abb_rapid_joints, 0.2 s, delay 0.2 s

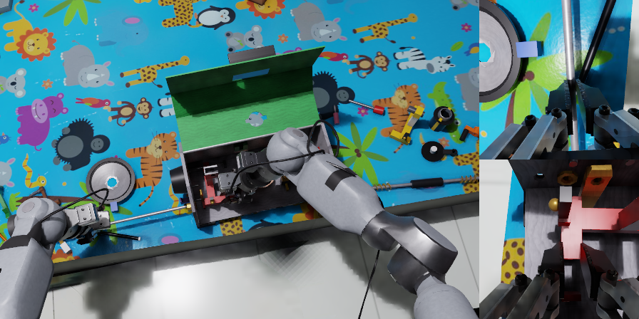R joints -23 78 -21 53 -13 -17 -61, 501 61 276, -1 50 -86, 100 1 -1, 18. L joints 28 -36 26 -69 10 6 53, 483 386 280, 19 -14 -97, -98 -6 -18, 8. Camera 105 84 1605, 35 -6 -93, -17 -99 0
T_ROB_R: MoveAbsJ [-22.8,78.4,-21.5,52.7,-12.7,-16.7,-61.5], vmax, fine, tool0;
T_ROB_R: g_MoveTo 18.0;
T_ROB_L: MoveAbsJ [28.4,-35.9,25.8,-69.4,9.5,6.0,53.2], vmax, fine, tool0;
T_ROB_L: g_MoveTo 7.6;

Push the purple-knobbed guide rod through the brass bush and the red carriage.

T_ROB_R: g_MoveTo 0.0;
T_ROB_L: MoveAbsJ [28.4,-36.6,26.0,-70.6,9.7,7.3,53.3], vmax, fine, tool0;
T_ROB_L: g_MoveTo 0.0;
